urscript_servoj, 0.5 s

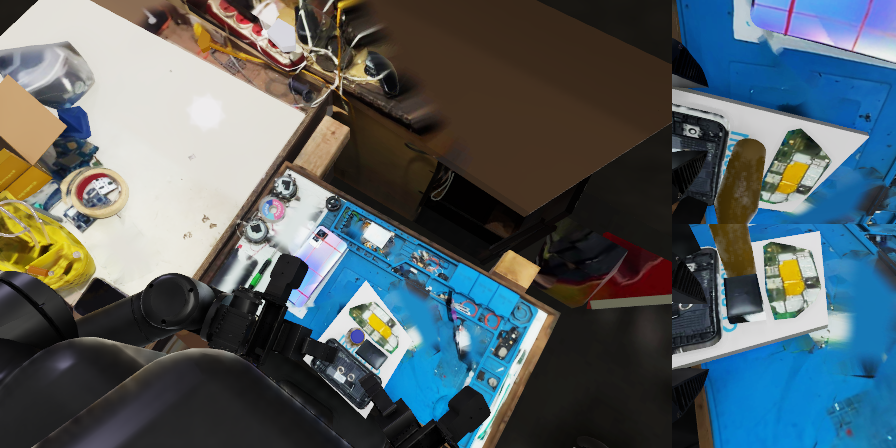R joints 42 -24 2 -132 -96 51 -45, 150 -98 28, 21 49 -85, -32 -79 -53, 54. L joints 27 29 -20 -129 98 46 56, 157 23 28, 12 -51 -85, 16 -84 52, 54. Camera 168 -3 856, 24 16 -96, 54 -84 0
servoj([0.7349, -0.4200, 0.0404, -2.3123, -1.6739, 0.8844, -0.7910]) # right
rq_move(110) # right
servoj([0.4766, 0.4992, -0.3545, -2.2540, 1.7140, 0.8027, 0.9808]) # left
rq_move(109) # left

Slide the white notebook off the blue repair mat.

servoj([0.7679, -0.4264, 0.0962, -2.3331, -1.6029, 0.9086, -0.7513]) # right
rq_move(115) # right
servoj([0.6895, 0.5395, -0.2975, -2.3469, 1.6023, 0.7226, 0.8485]) # left
rq_move(114) # left
